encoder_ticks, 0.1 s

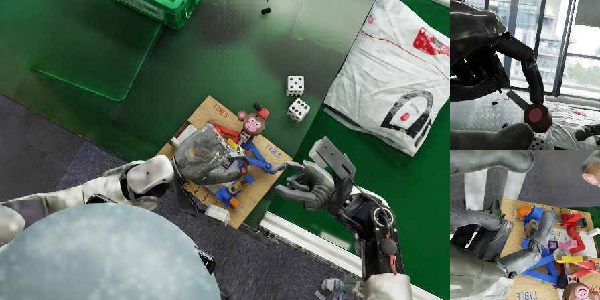R joints -46 -24 54 -64 -54 43 22, 374 -94 200, -62 78 1, 65 52 -55, 39, tips 94 95 104, 39 149 136, 15 103 70, -4 109 76, -20 104 68. L joints -15 4 -44 -92 -69 10 5, 357 -17 216, 47 -62 -63, -66 23 -72, 19, tips 92 -109 96, 40 -136 131, 15 -102 70, -3 -112 70, -17 -107 70. Camera 141 -94 1157, 24 13 -96, 47 -88 0
1528,1772,2657,1320,1439,2537,2296,39,94,95,104,39,149,136,15,103,70,-4,109,76,-20,104,68,1872,2096,1546,997,1262,2159,2100,19,92,-109,96,40,-136,131,15,-102,70,-3,-112,70,-17,-107,70

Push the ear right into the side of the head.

1533,1787,2656,1331,1419,2531,2302,44,94,95,104,39,149,136,15,103,70,-4,109,76,-20,104,68,1862,2093,1522,1014,1266,2189,2092,0,92,-109,96,40,-137,131,15,-102,70,-3,-112,70,-17,-107,70
